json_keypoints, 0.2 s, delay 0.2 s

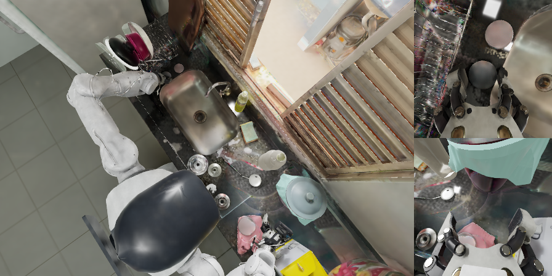R 354 -347 136, 79 22 -58, 26 -97 -1, 120. L 360 634 13, 55 29 -78, 38 -92 -8, 65. Camera 201 4 1222, 11 15 -98, 81 -59 0
{"right": {"points": [259.3, -372.9, 205.6, 335.3, -278.9, 137.2, 371.7, -414.2, 135.2]}, "left": {"points": [294.2, 598.6, 106.8, 376.6, 594.4, 9.8, 344.4, 673.0, 16.4]}}

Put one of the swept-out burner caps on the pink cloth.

{"right": {"points": [248.8, -396.4, 247.0, 329.6, -306.2, 178.9, 359.7, -443.1, 177.5]}, "left": {"points": [281.9, 570.6, 149.2, 357.4, 577.5, 53.5, 344.8, 620.3, 57.1]}}
